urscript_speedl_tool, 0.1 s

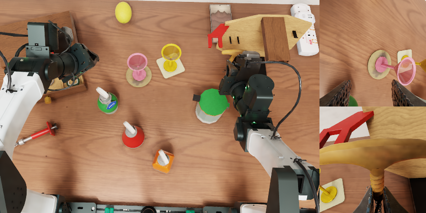R 207 720 375, -14 34 93, 98 16 9, 10. L -198 712 381, 37 78 51, 79 -55 27, 45. Camera 869, 0 95 32, 100 0 0

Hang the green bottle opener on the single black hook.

speedl(in_tool([-0.003, 0.024, 0.062, -0.20, 0.06, -0.15]), a=5) # right
rq_move(255) # right
speedl(in_tool([0.039, -0.095, 0.029, 0.67, -0.27, 0.25]), a=5) # left
rq_move(135) # left
